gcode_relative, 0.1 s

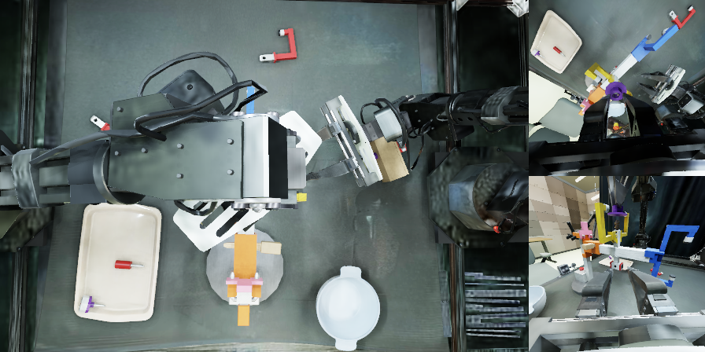R 47 -87 156, -45 89 11, 89 45 4, 27. L 1 -8 283, -4 3 -100, 68 -73 -4, 23. Camera -3 -2 699, 7 -5 -100, 0 -100 5

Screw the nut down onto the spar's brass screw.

T1 G91 G1 X0.0 Y0.0 Z0.0 A0.0 B0.0 C0.0 S27.6
T2 G91 G1 X-0.2 Y0.4 Z-0.7 A-0.2 B-0.1 C0.0 S0.0
